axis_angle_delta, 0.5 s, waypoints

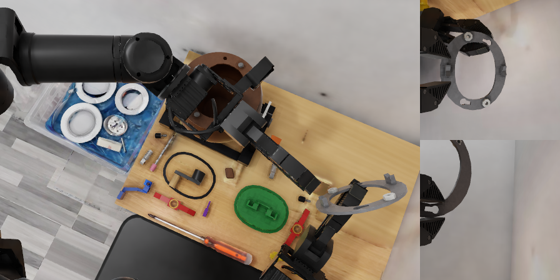R 383 -225 200, 86 -11 50, 47 -17 -86, 23. L 342 -122 269, -27 -95 -18, -22 -12 97, 35. Camera 211 -4 884, 21 9 -97, 42 -91 0

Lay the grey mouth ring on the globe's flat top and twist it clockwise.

right position: 0.0 0.0 0.0; gripper: 0.0
left position: -0.8 -3.2 -0.5; rotation: -0.38 0.56 -0.73 0.2; gripper: 3.6
